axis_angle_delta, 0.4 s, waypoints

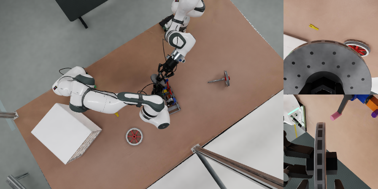R 366 -22 344, -72 42 -54, 10 -72 -69, 33. L 337 31 323, 22 -82 -53, 86 42 -29, 30. Camera 547 -258 1466, -16 9 -98, 56 83 -1

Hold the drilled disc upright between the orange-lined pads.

right position: -0.6 0.3 -0.6; rotation: 0.71 -0.68 -0.18 1.4; gripper: 3.3
left position: -0.1 0.1 -0.1; rotation: 0.07 0.90 -0.42 0.1; gripper: 0.0
